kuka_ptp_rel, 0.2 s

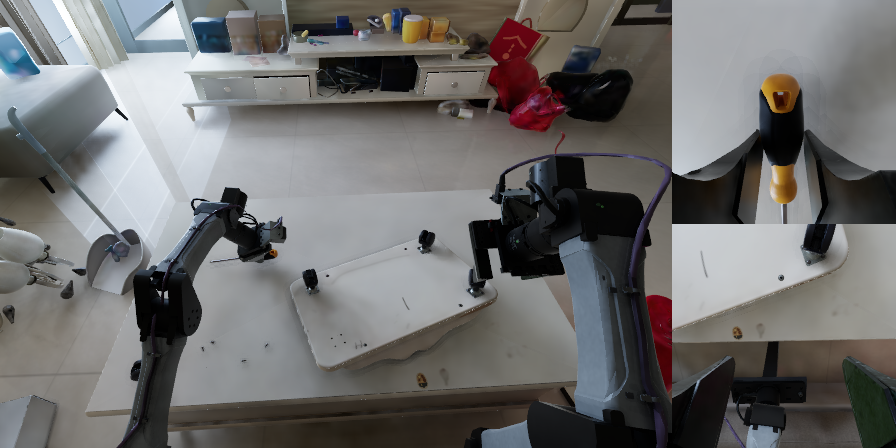R joints -11 86 109 -87 -4 -10, 273 -357 296, 44 -1 -90, -1 -100 1, 87. L joints -10 150 141 -64 27 76, 546 171 35, 18 -49 -85, -98 -6 -18, 32. Camera -47 -39 800, 68 -2 -73, -5 -100 -1

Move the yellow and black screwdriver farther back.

L: PTP_REL {A1 -0.03, A2 -0.33, A3 -2.20, A4 1.53, A5 -0.05, A6 0.05}
L: GRIP(18.2)
